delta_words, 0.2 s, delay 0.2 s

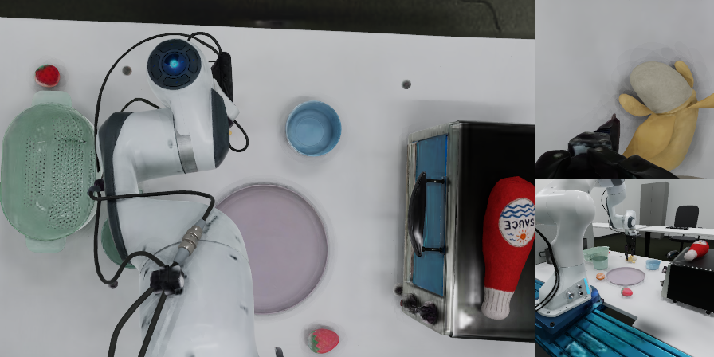R -106 1013 178, 0 100 0, 4 0 -100, 84. Camera 1039, 3 100 4, 100 -3 0

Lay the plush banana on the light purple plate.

R down 7 away 1 tipaway 0
